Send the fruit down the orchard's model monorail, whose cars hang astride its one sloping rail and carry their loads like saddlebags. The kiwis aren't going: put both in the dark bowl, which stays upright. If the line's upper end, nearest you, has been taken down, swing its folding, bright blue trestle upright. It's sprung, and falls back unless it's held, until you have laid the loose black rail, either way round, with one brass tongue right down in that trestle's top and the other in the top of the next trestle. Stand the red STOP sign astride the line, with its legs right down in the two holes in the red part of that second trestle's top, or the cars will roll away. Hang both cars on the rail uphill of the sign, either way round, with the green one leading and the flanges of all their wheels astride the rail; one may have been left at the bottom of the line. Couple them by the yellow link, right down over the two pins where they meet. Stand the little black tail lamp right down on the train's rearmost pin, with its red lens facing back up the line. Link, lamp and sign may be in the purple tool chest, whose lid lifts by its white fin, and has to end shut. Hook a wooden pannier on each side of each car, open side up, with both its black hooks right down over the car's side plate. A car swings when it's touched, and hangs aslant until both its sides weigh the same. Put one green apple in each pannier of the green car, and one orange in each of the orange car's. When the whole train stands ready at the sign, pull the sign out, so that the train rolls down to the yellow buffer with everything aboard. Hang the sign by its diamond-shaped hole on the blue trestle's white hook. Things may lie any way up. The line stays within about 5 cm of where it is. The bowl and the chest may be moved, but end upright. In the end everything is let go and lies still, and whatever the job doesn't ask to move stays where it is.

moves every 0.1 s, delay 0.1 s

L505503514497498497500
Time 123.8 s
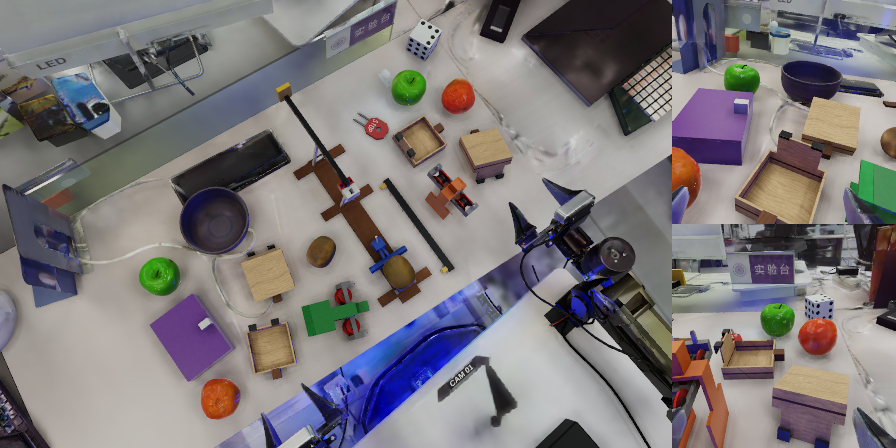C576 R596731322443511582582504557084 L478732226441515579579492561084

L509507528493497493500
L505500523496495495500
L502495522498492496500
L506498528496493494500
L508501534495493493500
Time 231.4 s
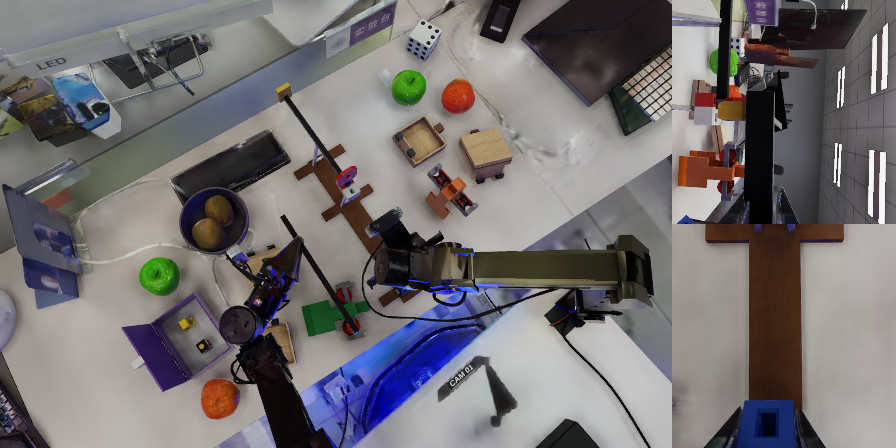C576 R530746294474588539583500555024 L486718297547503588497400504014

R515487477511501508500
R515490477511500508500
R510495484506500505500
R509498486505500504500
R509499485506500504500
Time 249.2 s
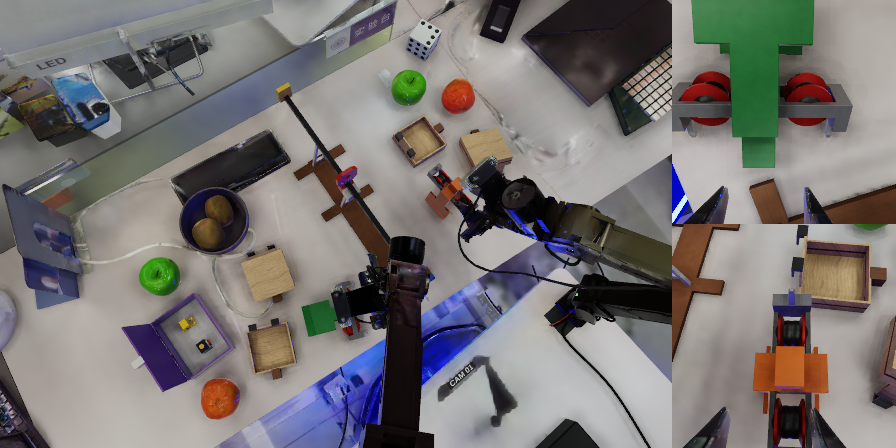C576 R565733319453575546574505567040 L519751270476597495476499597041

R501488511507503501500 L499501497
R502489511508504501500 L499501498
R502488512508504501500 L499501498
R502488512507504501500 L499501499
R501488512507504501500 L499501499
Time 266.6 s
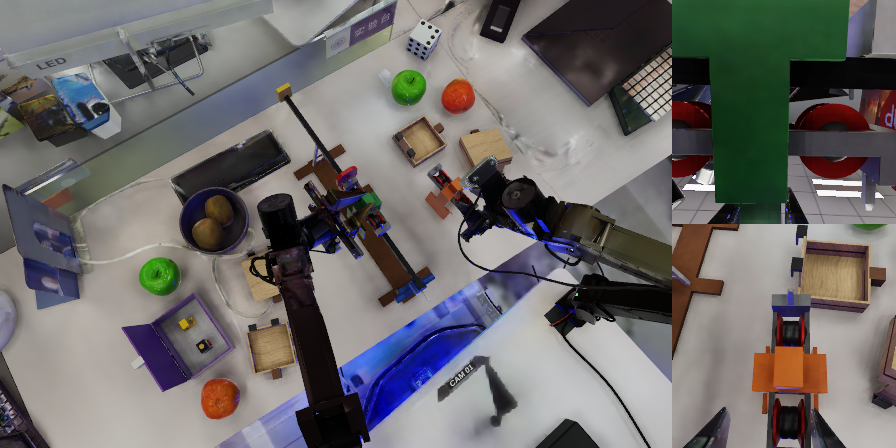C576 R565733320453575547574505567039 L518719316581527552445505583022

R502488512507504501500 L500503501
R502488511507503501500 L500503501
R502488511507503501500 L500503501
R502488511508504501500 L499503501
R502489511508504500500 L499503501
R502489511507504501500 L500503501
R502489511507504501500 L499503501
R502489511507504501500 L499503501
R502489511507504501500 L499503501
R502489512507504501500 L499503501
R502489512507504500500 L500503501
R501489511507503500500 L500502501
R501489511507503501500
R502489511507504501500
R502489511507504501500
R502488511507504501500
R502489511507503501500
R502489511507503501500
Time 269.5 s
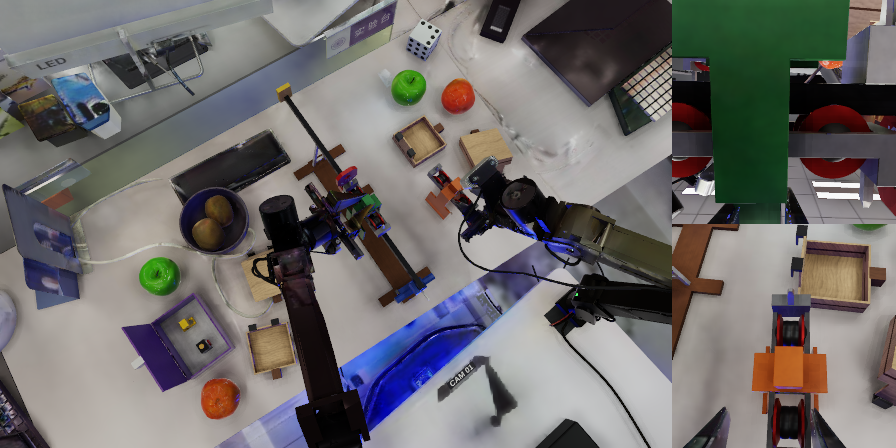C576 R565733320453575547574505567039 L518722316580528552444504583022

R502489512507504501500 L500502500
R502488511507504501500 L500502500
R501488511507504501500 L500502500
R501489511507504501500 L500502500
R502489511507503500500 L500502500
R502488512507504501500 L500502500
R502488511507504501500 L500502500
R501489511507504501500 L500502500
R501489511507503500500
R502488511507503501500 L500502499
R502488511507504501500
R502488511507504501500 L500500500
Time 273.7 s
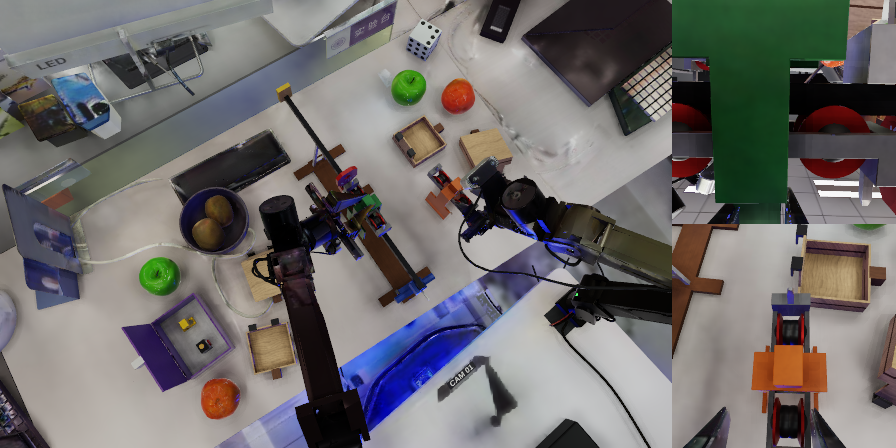C576 R565733319453575547574505567039 L519722316581528552445504583022

R502488511507503501500
R501488511507503501500
R501488511507504501500
R502488512508504500500
R502488512508504500500
R502488512507504501500
R502488512507504501500
R501488511507504501500
R501488511507503501500
R502489511507503500500
R502489511507504500500
R502488511507504501500
R502489511507504501500
R501489511507503501500
R502489511507504500500
R502489511507504501500
R502489512507504501500
R502489511507504501500
R501489511507503501500
R502489511507503501500
R501489511507504501500
R502488511508504501500
R502488512508504500500
R502489512507504501500
R502489512507504501500
R501488511507504501500
R501488511507503501500
R501489511507503501500
R501489511507504501500
R501488512508504501500
R502488512508504500500
R501489512507504501500
R502489512507504501500
R502488511507504501500
R501488511507503501500
R501488511507503501500
R501488511507504501500
R502488511508504501500
R502488512508504500500
R502488512507504501500
R502489512507504501500
R501489511507504501500
R501488511507503500500
R502488511507503501500
R502489511507504501500
R502489511507504501500
R502489511507504500500
R502490511507503500500
R502490511507504500500
R502489511507504501500
R502489511507504501500
R502489511507504500500
R502489511507504501500
R502489511507504501500
R502489511507504501500
R502489511507504501500
R502489511507504501500
R502491510506503500500
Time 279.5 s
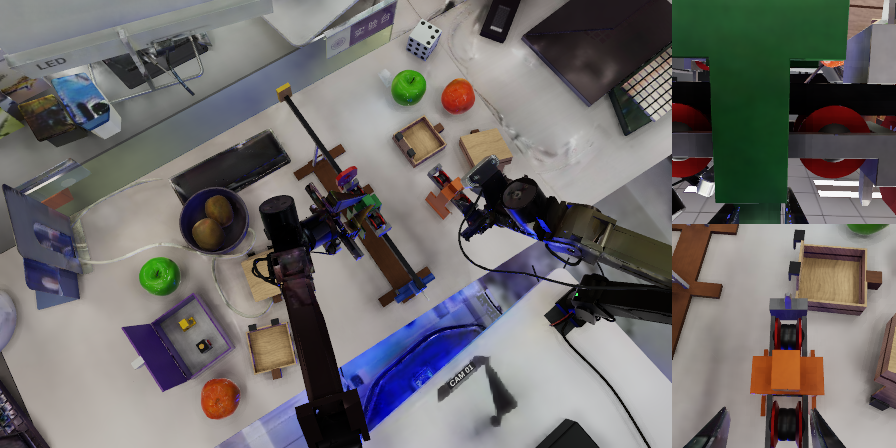C576 R566732320454574548575504566039 L519722316581528552445504583022

R501494507504502500500
R500496504
R500496503
R500497503
R500497503
R500497503
R500497503
R500497503
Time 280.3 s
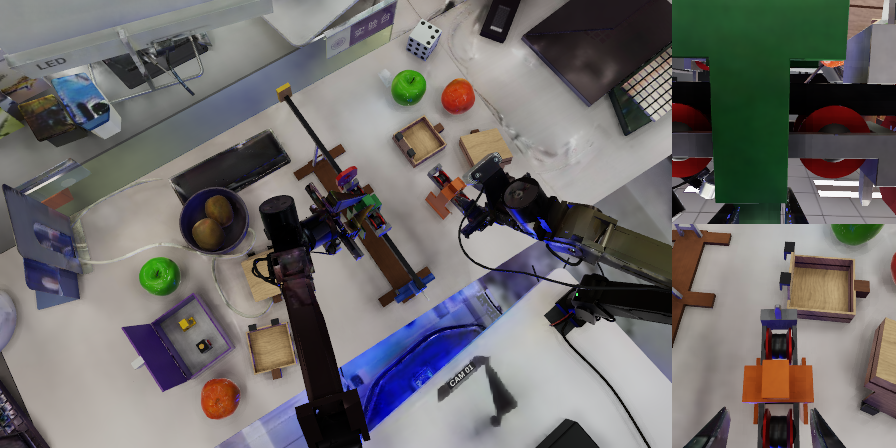C576 R566731322454573551576502564039 L519722316581528552445504583022

R500498502
hold
hold
hold
R496506506
R493510509
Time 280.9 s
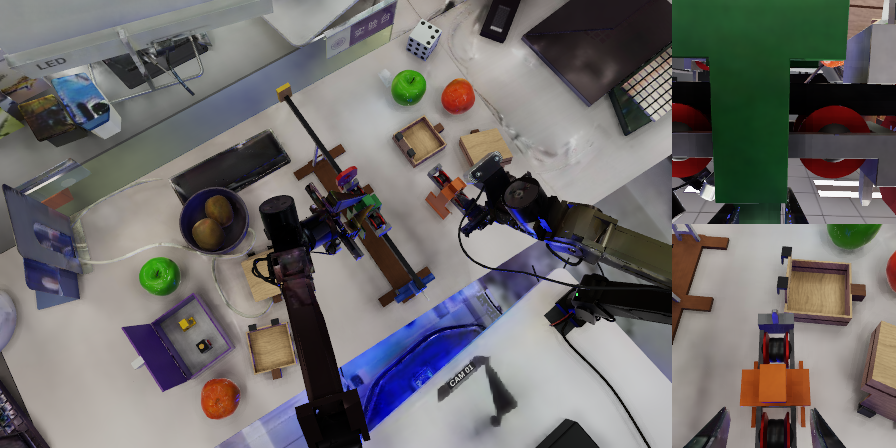C576 R565731323455572553577502564039 L519722316581528552445504583022

R492512510
R493510507
R494509506500499500500
R496508504
R496507504
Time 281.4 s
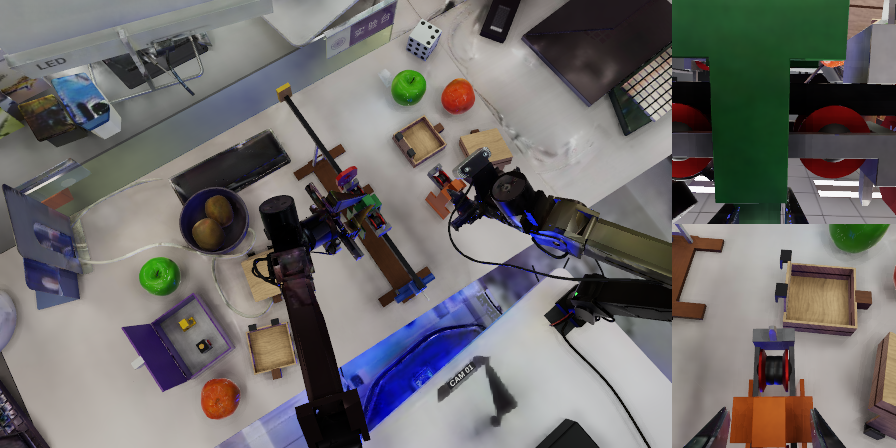C576 R562735327455572553577501564039 L519722316581528552445504583022

R496507503
R496507503
R496506503
R498505502
R499503500
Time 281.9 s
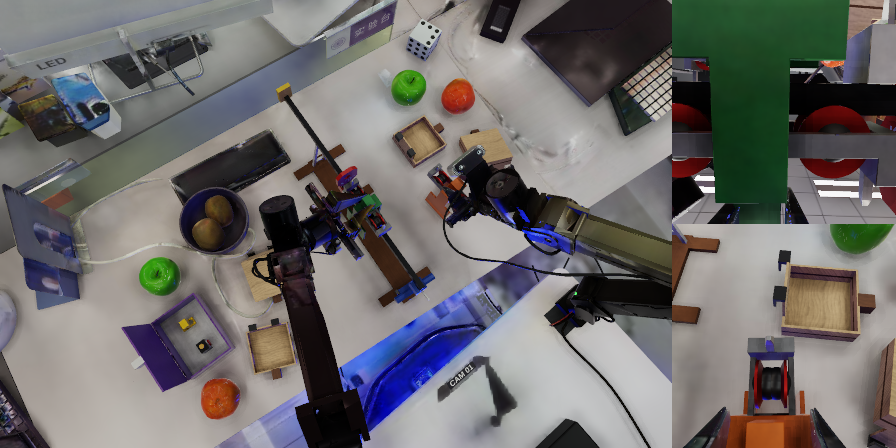C576 R561738329455572554577500564039 L519722316581528552445504583022

R500502499500499501461
R500502498500499500461
R500501499499499500476
R500500499499499500485
R500501498499499500485
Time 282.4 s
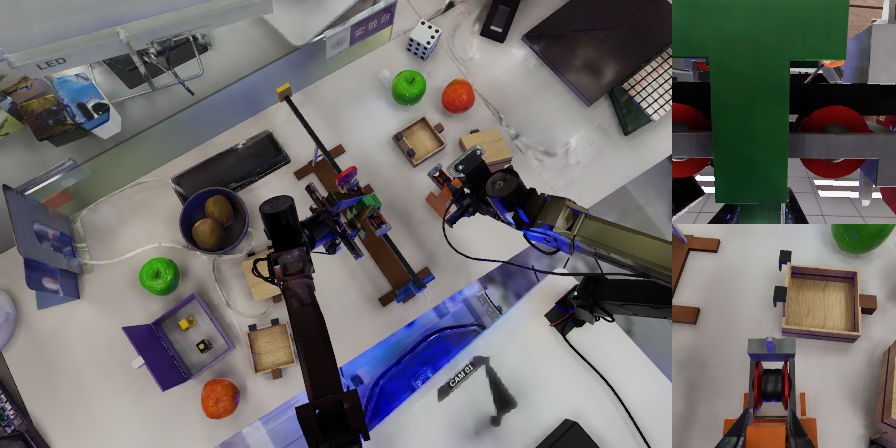C576 R561738329455571554577500564016 L519722316581528552445504583022

R500500499499500500485
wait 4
R500486498 L500500500500500500519
R500471498 L500500500500500500519
R495461493 L500500500500500500516
R492461489501502502490
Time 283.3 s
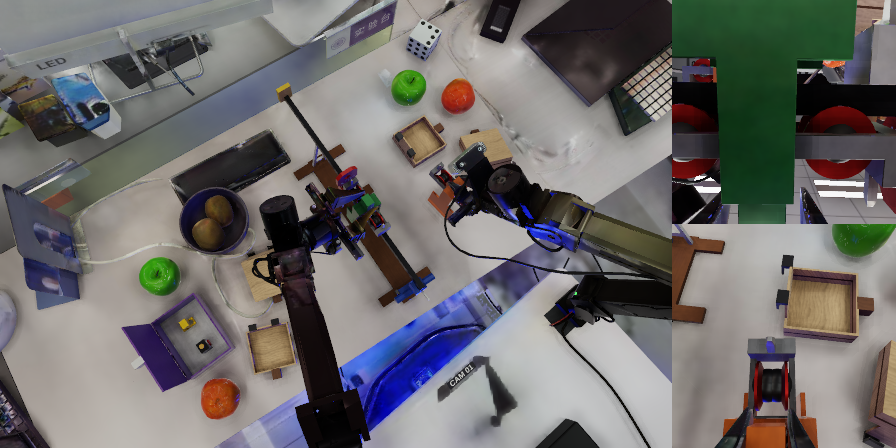C576 R560732328455573552576500565016 L519722316581528552445504583038

R493470487
R493471486500504500490 L492498495
R491469484500504499490 L485496491
R489468482500504500490 L481494487499500501500
R495481490500504500490 L487491490
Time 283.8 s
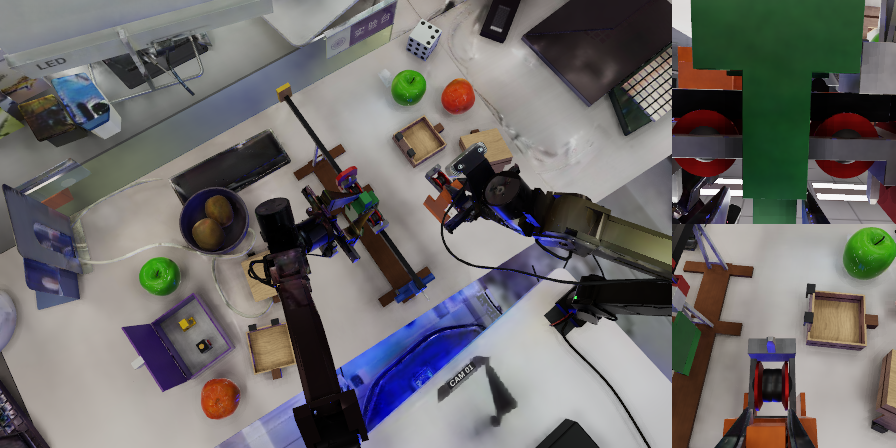C576 R555717320455573552577501564016 L516723314580529552444505583039

R495482489500504499490 L488494488499501503500
R491477485500504499490 L483498486497501507500
R487469481500504500490 L477502483495500509500
R493480489501504500490 L481506488495499507500
R494484488501505499490 L484510488494499508500
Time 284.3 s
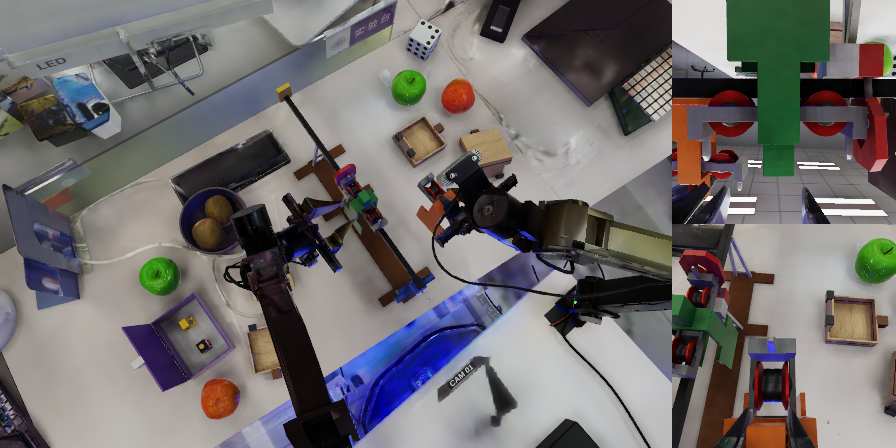C576 R549706312457574552578502563016 L507721309577538551443503582039

R490482483501505499490 L483510488494499510500
R484476477500505500490 L479510486493499512500
R492485487501505500490 L483508490494499508500
R491493486501505499490 L484509489494499508500
R485495481501505499490 L482510487493499510500
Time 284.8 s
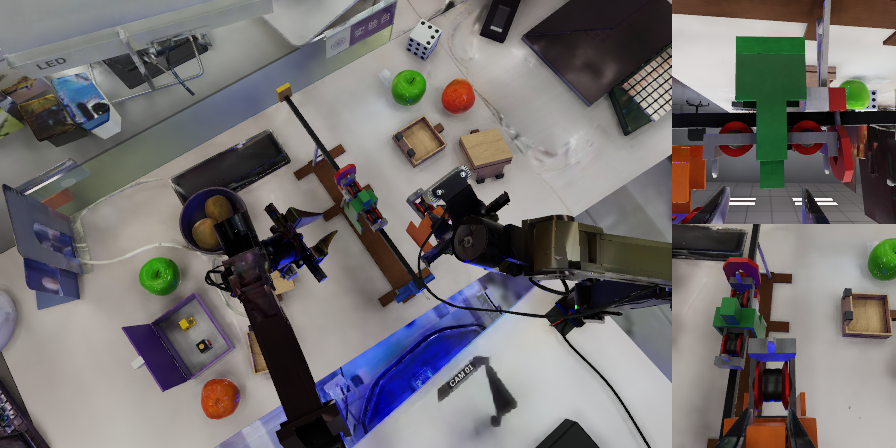C576 R542699303460575552580502560016 L499724304569553549442501581039

R479494474501504500490 L479511486492498512500
R481496476501505500490 L471513482490498514500
R483497479502506500490 L468514480489498516500
R491498490502505500490 L478511484492499511500
R499498499503503500490 L478511484492498512500
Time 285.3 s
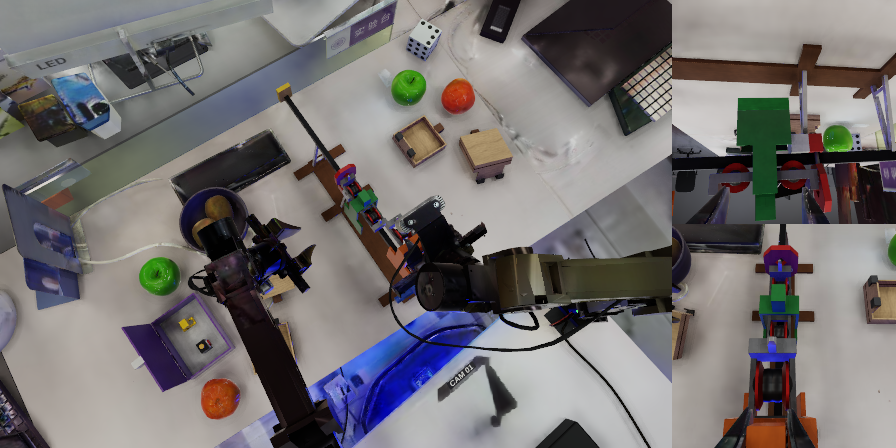C576 R532698290462577552582502557016 L487728298555571543440499580039

R504496505503503500490 L473512482490498515500
R503496506503502501490 L479508486492499512500
R503496505503502500490 L476509484492498512500
R502496505503502501490 L473513481490498514500
R502495505503502501490 L478511485492498511500
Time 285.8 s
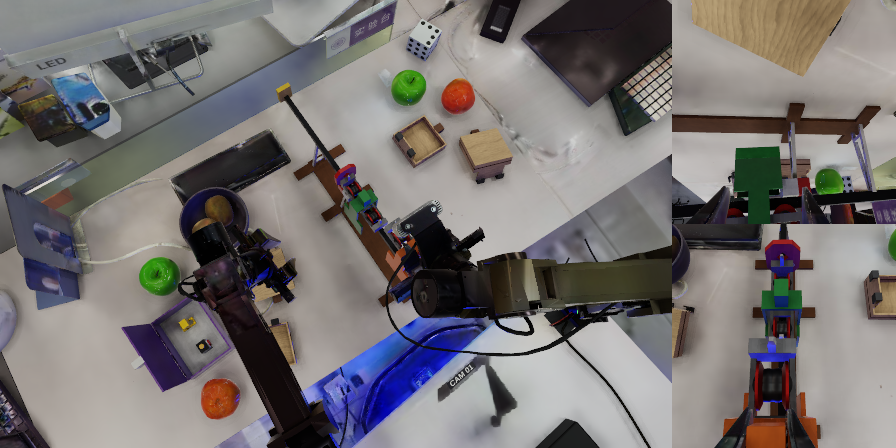C576 R532699290464577552583501556016 L477732291539585535438495579039

R502496505503502501490 L476509484492498512500
R502496505503502501490 L472510482490498515500
R502496505503502501490 L478508485492499512500
R502496505503502501490 L476508484492499512500
R502496505503502501490 L472510481490498514500
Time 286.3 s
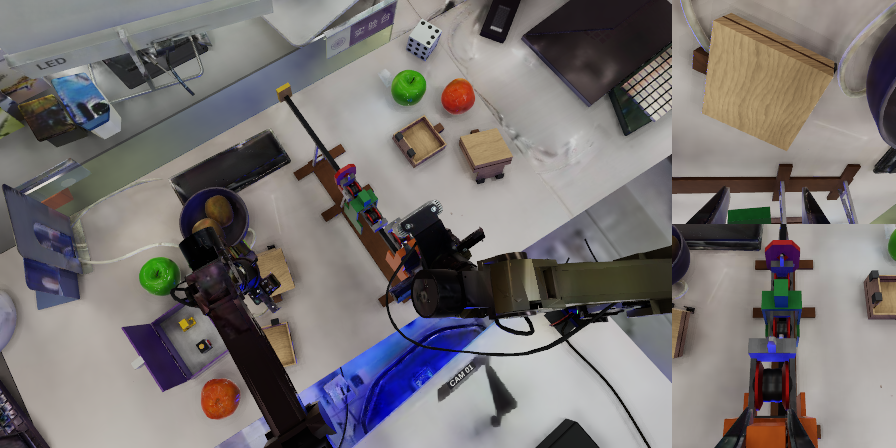C576 R532699290464577553583501556016 L466736285520595525437493578039

R501497504 L465512477487497518500
R501497502 L463512477487497520500
R500498501 L465512478487498519500
R500498501 L465511479487498519500
R501498501 L465509479487498519496
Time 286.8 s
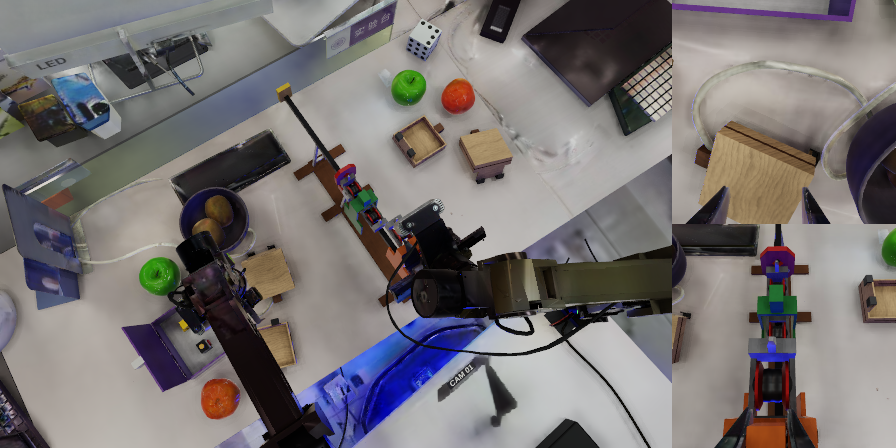C576 R532698291464576554584501555016 L452742276494600508437490577039

R501498501 L466511479486498519500
R500498501 L468512480485497519500
L470512482485497518500
L480508487489498512500
L483505488490498510500
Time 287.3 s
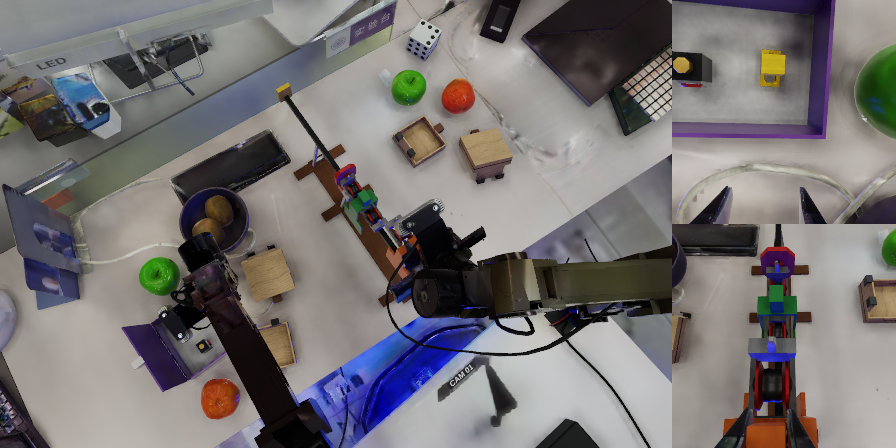C576 R532698291464576554584501555016 L439747269468594488438489578036

L484505489491498510500
L484506489490498510500
L487504490492499509500
L489503491493499508500
L490501493494499507500
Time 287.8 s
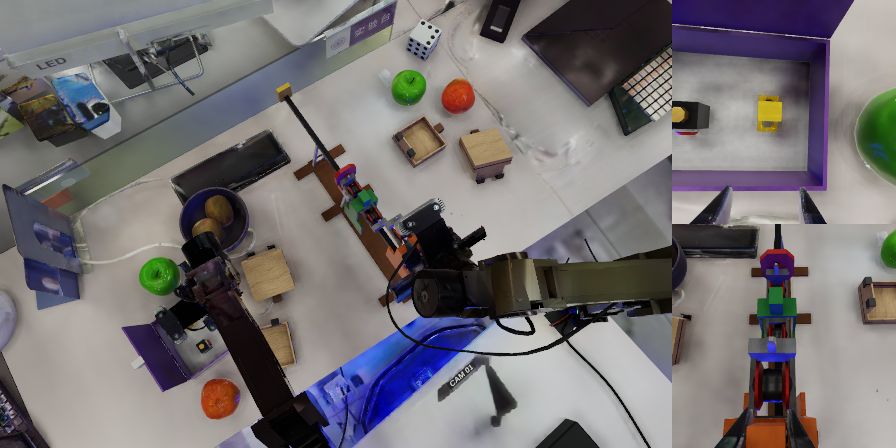C576 R532698291464575555584501554016 L433750265457587478439490578036

L490501493495499506500
L490502493494499506500
L490502493494498506500
L492501493495498506500
L495499494496499504500
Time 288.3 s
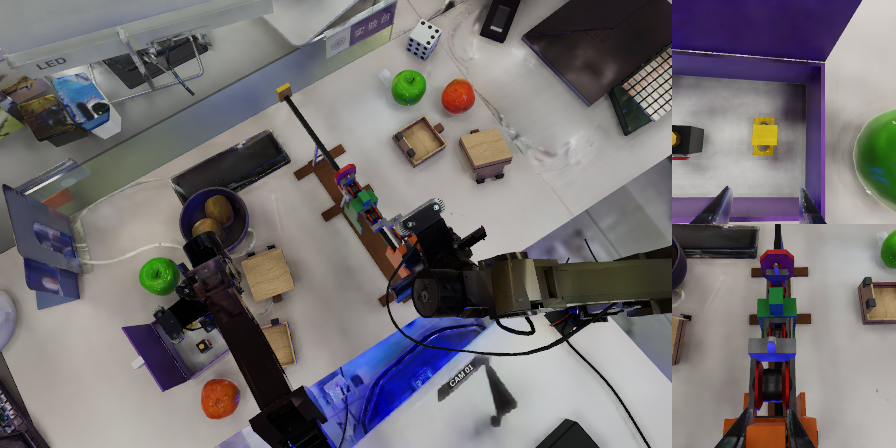C576 R532698291464575555584501554016 L430751264451583472439490578036

L496498495497500503500
L497498497
L497498497
L497497497
L497497497
L497497497
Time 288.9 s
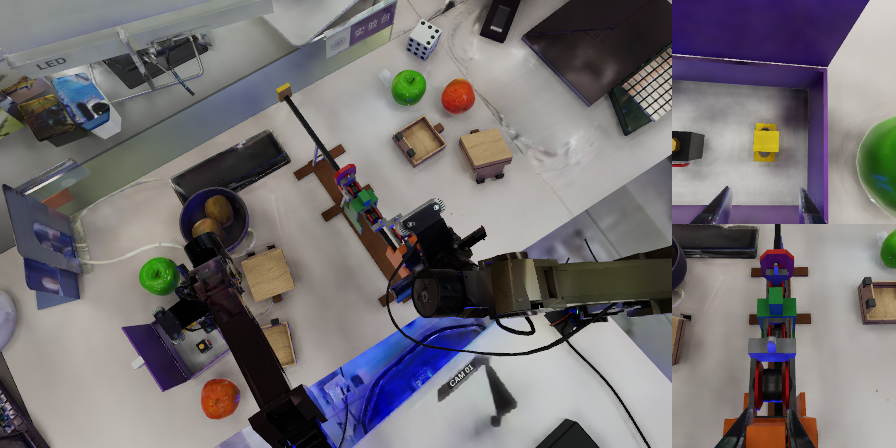C576 R532698291464575555584501554016 L430751263450582471438490578036

L498498497
L498498498
L498498498
L498498498
L499498497
L499498497
L499499497
L499498497
L498498497
L498498498
L498498498
L498498498
L499498497
L499498497
L499499498
L499499498
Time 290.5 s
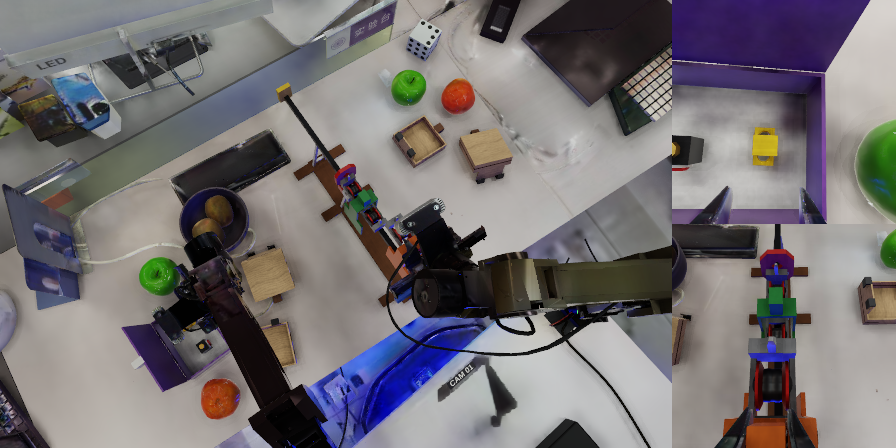C576 R532698291464575555584501554016 L429751263449581470439490578036

L499499498
L499499498
R500509500 L499499498
R500519500501500499490 L499499498
R498524500 L500499498
R497522500
R496521500
R497521500
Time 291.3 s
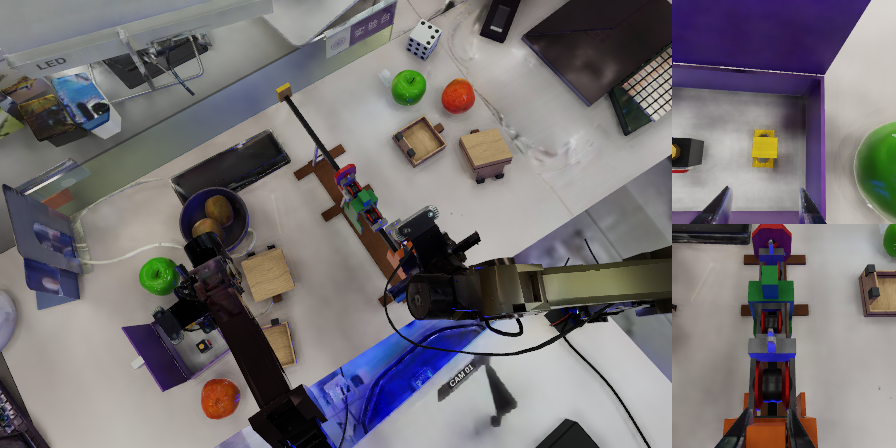C576 R533708291466576555584498554016 L429751263449581470439490578036

R497512500
R497510500500499501490
R497511501
R498514501
R498508500
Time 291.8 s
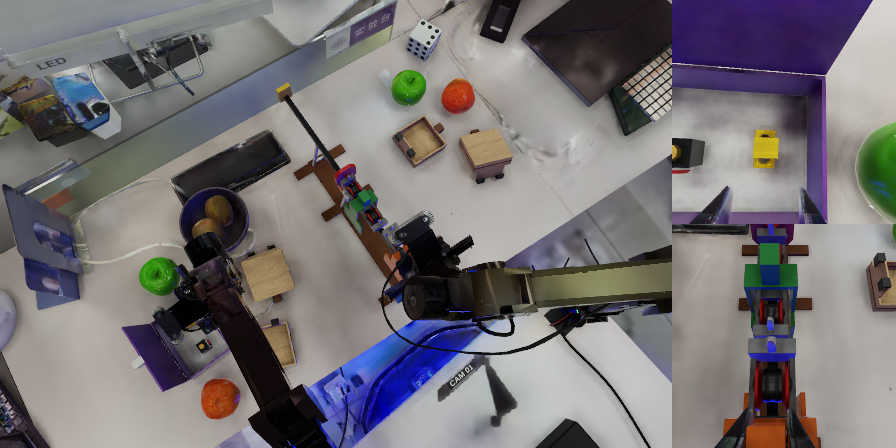C576 R533715291466576556584498554016 L429751263449580470439490578036

R498505499
R498506499
R499508499
R499507499
R498506499501499501490
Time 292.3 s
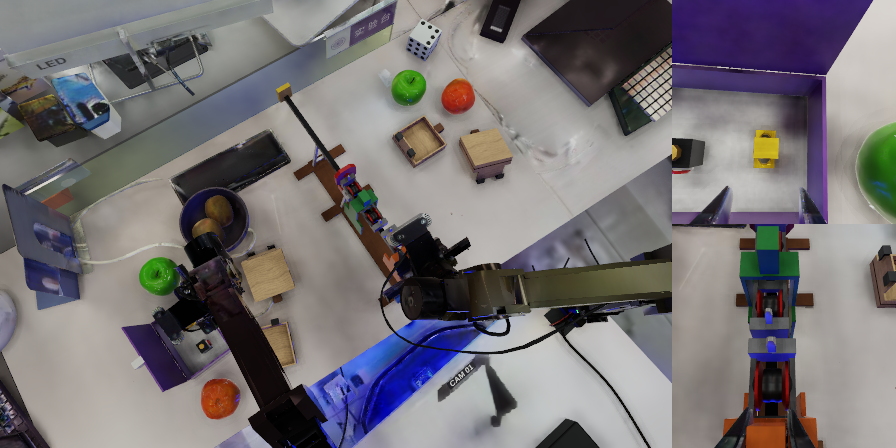C576 R532719291466576556584498554016 L429751263449580470439490578036

R498506499
R498503500
hold
hold
hold
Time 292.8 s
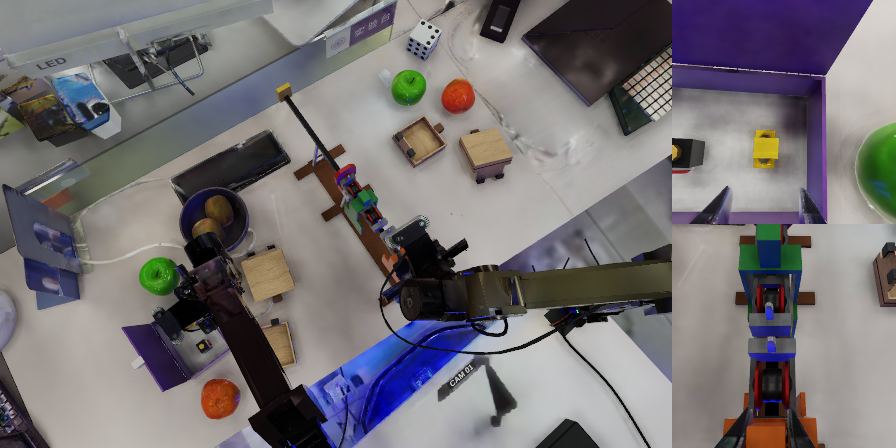C576 R532721291465575556584498555016 L429751263449580470439490578036

hold
hold
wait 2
R500502500500500499490
R500505501
R500507500
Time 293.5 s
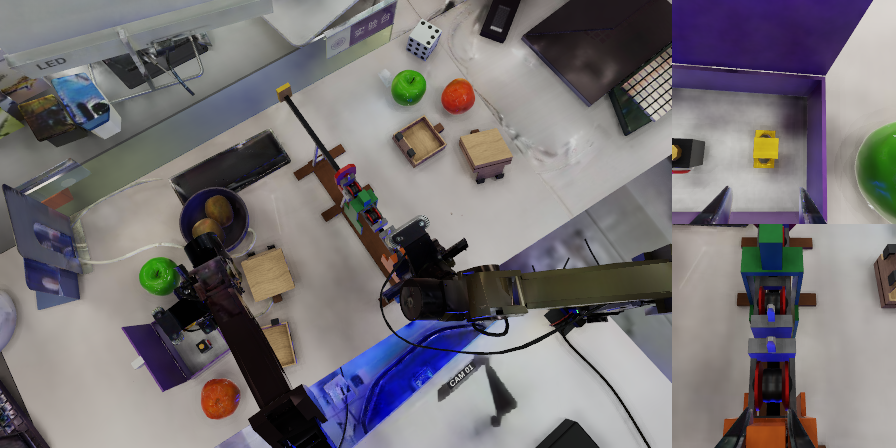C576 R532721291465575556584498555016 L429751263449580470439490578036

R500509500
R499509500
R499506500
R499503500
R500503499
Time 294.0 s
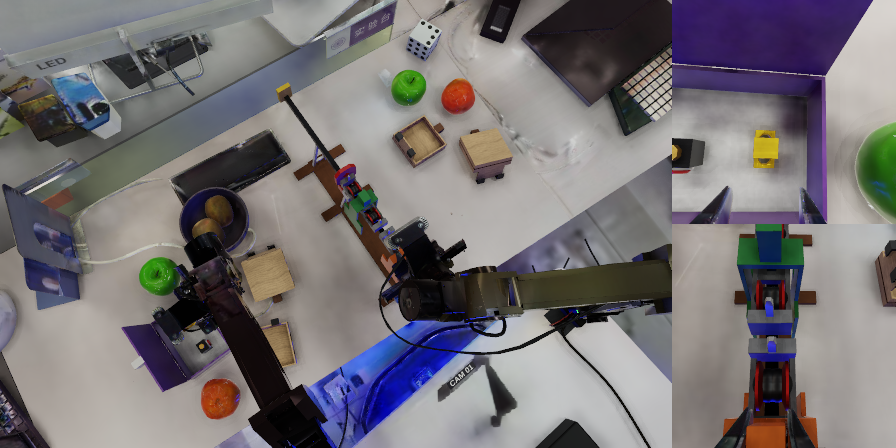C576 R532724292465575557584498555016 L429751263449580470439490578036

R500503499
R500503499
R500503499
R500503499
R500503499
R500503499
R500503499
R500503499
R500503499
R500503498
R501502498
R500500500500500500490
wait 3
L495507497
L491513495500501500500
L489514495501502500500
L490511498
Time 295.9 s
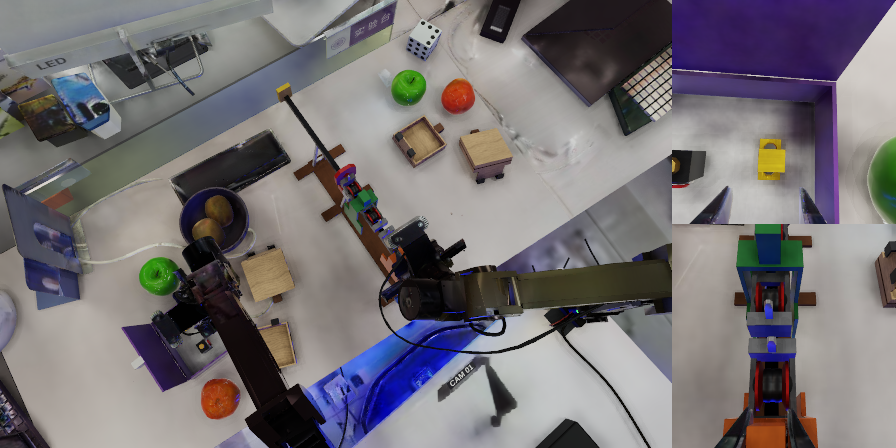C576 R532724292465574557584498555016 L427754260449580469438492578036

L493508501
L495507501501502500500
L496507500
L497504501
L496504501
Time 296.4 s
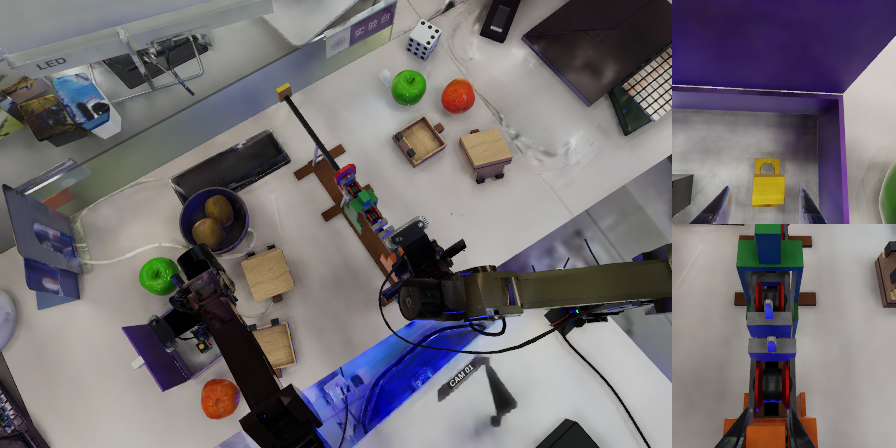C576 R532724292465574557584498555016 L425758259448580470440491579036

L496505501
L496507500
L498506501
L499505502
L500504502
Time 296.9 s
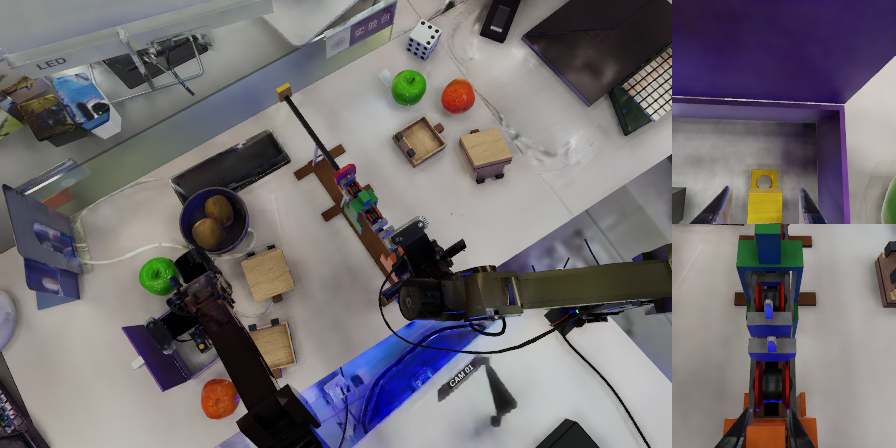C576 R532724292465574557584498555016 L423759258448580470440490579036

L500503502500501499464
L501503502500501499464
L500503502500501499479
L501503502500501499485
L501503502500501499485
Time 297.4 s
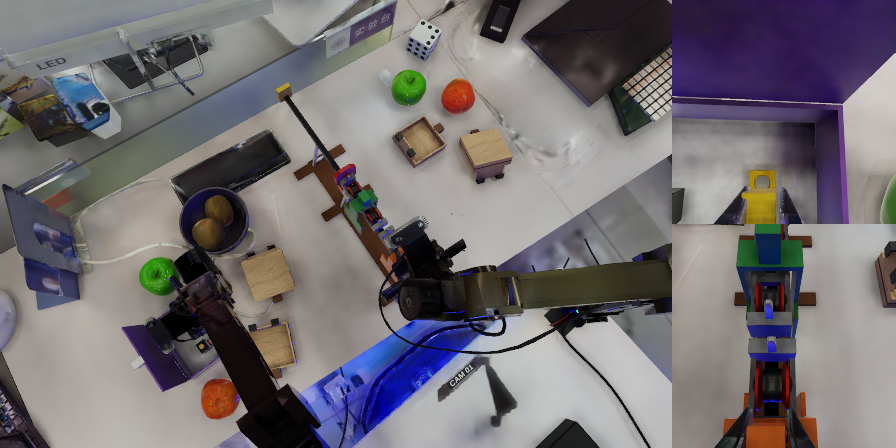C576 R532724292465574557584498555016 L423759258448580470440490580017

L501503502500501499485
L501503502
L501503502
L501503502
L501503502
L501503502
L500503501
L500503501
L501502501
L501502501
L501503501
L501503501
L501503501
L501503501
L500503501
L500502501
L501502501
L501502501
L501503501
L501502501
L501502500
L501502500
L501502501
L501502501
L501503501
L501502500
R500500500500500500516 L501487500
R500500500500500500516 L502472501
